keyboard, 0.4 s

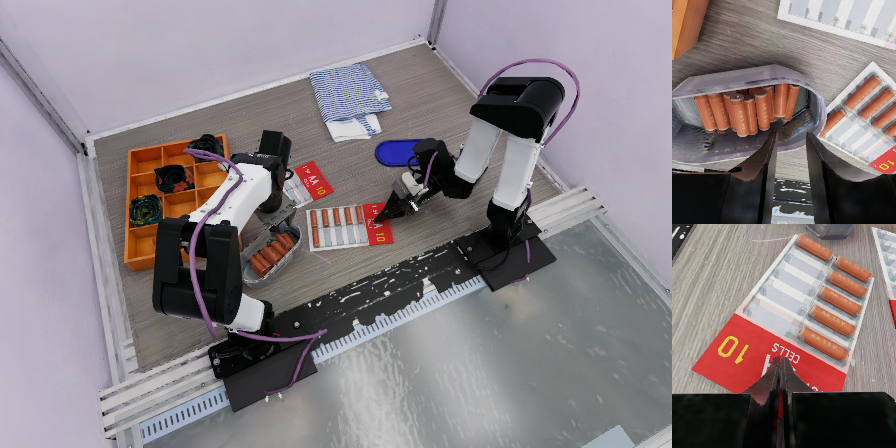R 105 852 522, -84 27 -46, -53 -25 81, 0. L -130 784 469, -15 95 27, 71 -9 69, 23. Camera 873, 0 86 51, 100 0 0

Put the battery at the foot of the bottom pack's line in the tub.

L> d35 r5 w8 e16 j5 x1
